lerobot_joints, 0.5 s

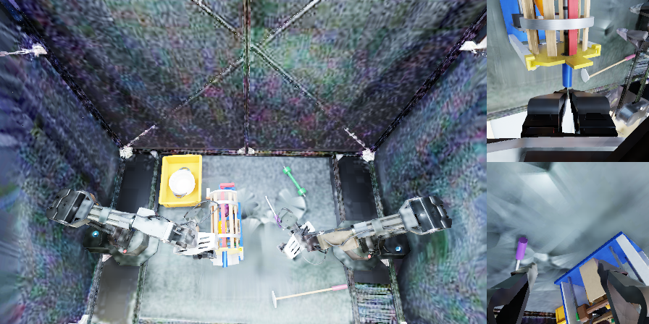R joints 10 -20 46 -24 40 71, -8 -153 121, 17 46 -87, -72 66 20, 65. L joints -14 -18 15 1 62 -106, -91 104 271, -11 -48 -87, 6 -88 48, 0. Camera -225 -6 1236, 45 2 -89, 2 -100 -1
{"right_j1.pos": 10.5, "right_j2.pos": -20.3, "right_j3.pos": 46.3, "right_j4.pos": -23.5, "right_j5.pos": 40.4, "right_j6.pos": 71.4, "right_grip.pos": 100, "left_j1.pos": -13.6, "left_j2.pos": -17.6, "left_j3.pos": 14.8, "left_j4.pos": 0.6, "left_j5.pos": 62.4, "left_j6.pos": -106.0, "left_grip.pos": 0}

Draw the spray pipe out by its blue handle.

{"right_j1.pos": 10.5, "right_j2.pos": -20.3, "right_j3.pos": 46.3, "right_j4.pos": -23.5, "right_j5.pos": 40.4, "right_j6.pos": 71.4, "right_grip.pos": 100, "left_j1.pos": -14.1, "left_j2.pos": -17.1, "left_j3.pos": 17.6, "left_j4.pos": 0.1, "left_j5.pos": 57.4, "left_j6.pos": -106.1, "left_grip.pos": 0}
